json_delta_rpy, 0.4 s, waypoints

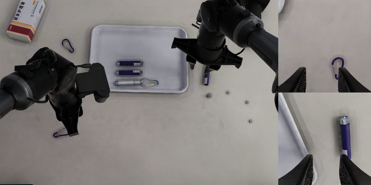R 342 -153 59, -5 3 -100, -31 -95 -1, 29. L 220 157 91, -1 2 -100, -96 -27 1, 33. Camera -6 11 856, 33 -1 -94, 1 -100 1

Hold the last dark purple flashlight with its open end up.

{"right": {"position": {"x": -3.7, "y": -27.9, "z": -21.4}, "rotation": {"roll": -2.1, "pitch": -0.9, "yaw": 11.4}, "grip": 0.30}, "left": {"position": {"x": 0.1, "y": 0.1, "z": 0.0}, "rotation": {"roll": 0.0, "pitch": 0.0, "yaw": 0.1}, "grip": 0.34}}
